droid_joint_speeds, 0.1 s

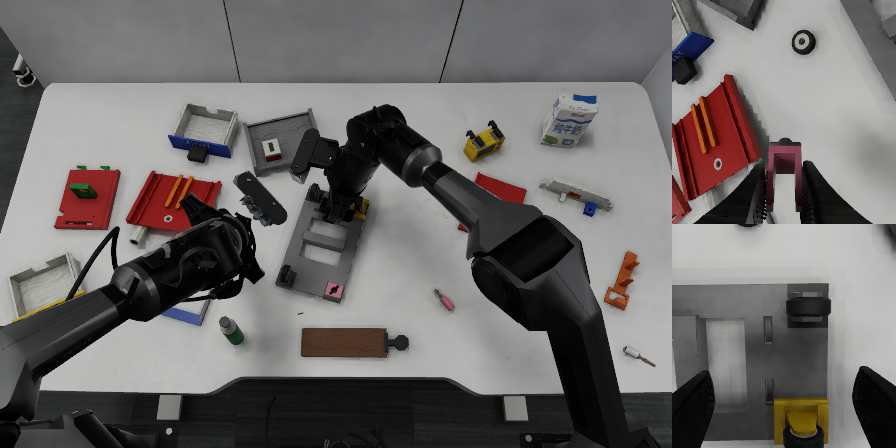R joints 36 134 -115 8 62 -44, 406 25 62, 8 25 -96, 97 -25 1, 75. L joints -40 84 -49 37 44 -13, 300 178 142, 50 11 -86, -61 -66 -44, 16. Camera -14 16 840, 43 1 -90, 2 -100 0

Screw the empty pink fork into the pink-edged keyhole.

[0.01, 0.00, -0.01, 0.00, 0.01, 0.01, 0.24, -0.14, 0.00, -0.16, -0.02, 0.21, 0.67, 1.00]
